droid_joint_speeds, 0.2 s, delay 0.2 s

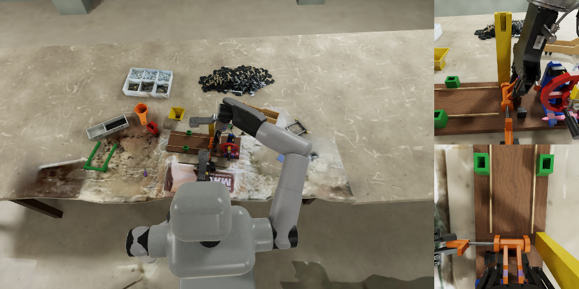R joints 101 22 -105 -73 45 54 59, 495 -29 58, 4 19 -98, 98 -17 1, 26. L joints 0 10 48 -128 -38 50 60, 400 7 30, 84 -16 -51, -19 -98 0, 12. Camera -122 -22 1145, 48 -1 -88, -5 -100 -1

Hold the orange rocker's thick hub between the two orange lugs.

[0.00, 0.00, 0.00, 0.00, 0.00, 0.00, 0.00, 0.41, 0.00, 0.00, 0.00, 0.00, 0.00, 0.00, 0.00, 1.00]
